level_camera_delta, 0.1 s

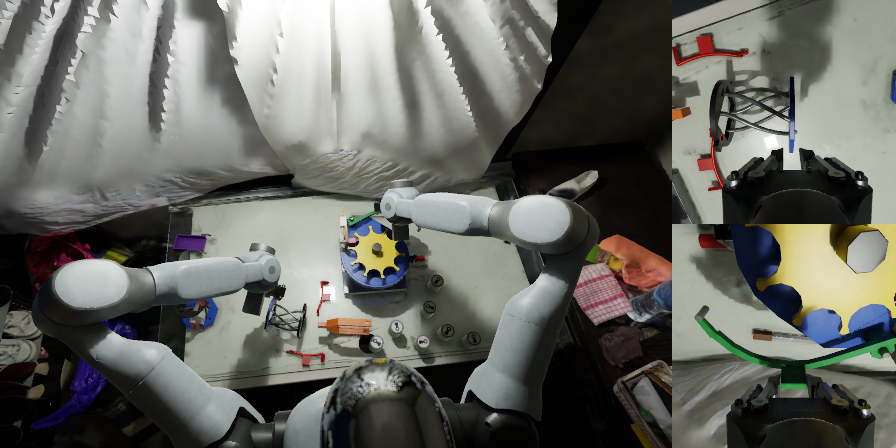R 147 1068 617, -4 87 49, -100 0 -8, 30. L -188 1122 346, -3 100 9, -98 -5 22, 19. Camera 1230, 0 89 46, 100 0 0

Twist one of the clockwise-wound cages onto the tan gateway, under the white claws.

R502500488500511500470 L500500500500500500501
